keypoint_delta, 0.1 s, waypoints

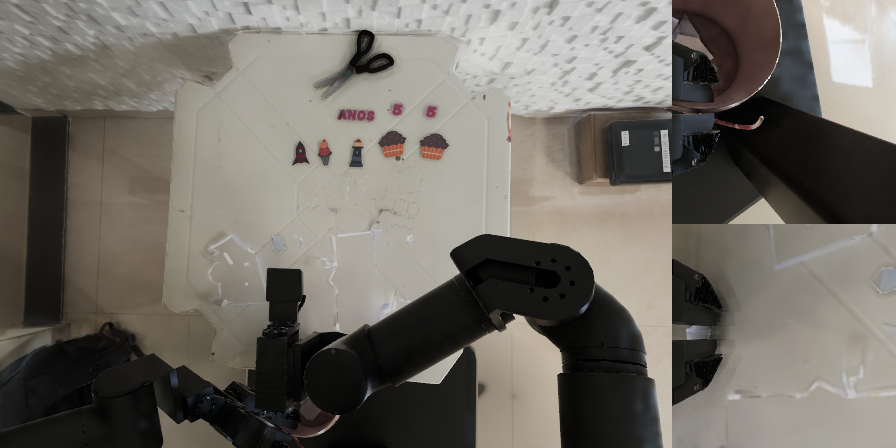R -109 880 -137, 0 100 1, 100 0 -1, 12. L -138 930 -309, 51 73 -45, -45 -22 -87, 10. Camera 895, -5 100 7, 100 5 0

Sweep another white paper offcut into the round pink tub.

R501500475503500499494501499 L500500500505502509496498492
